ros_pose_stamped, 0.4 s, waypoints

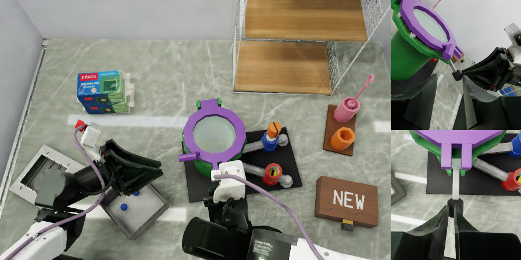R 179 -35 160, 82 15 -56, 20 -98 2, 9. L 229 115 206, 46 -88 9, -65 -27 71, 34. Camera 6 -4 869, 43 5 -90, 5 -100 -3
right_pose: {position: {x: 0.1787, y: -0.0348, z: 0.1596}, orientation: {x: -0.877, y: -0.092, z: -0.470, w: 0.037}}
right_gripper: {position: 0.0086}
left_pose: {position: {x: 0.2291, y: 0.1147, z: 0.2065}, orientation: {x: 0.666, y: -0.098, z: 0.436, w: 0.597}}
left_gripper: {position: 0.0344}

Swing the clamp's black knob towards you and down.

right_pose: {position: {x: 0.1769, y: -0.0409, z: 0.1511}, orientation: {x: -0.871, y: -0.077, z: -0.484, w: 0.043}}
right_gripper: {position: 0.0080}
left_pose: {position: {x: 0.2286, y: 0.1149, z: 0.2067}, orientation: {x: 0.664, y: -0.100, z: 0.436, w: 0.598}}
left_gripper: {position: 0.0347}
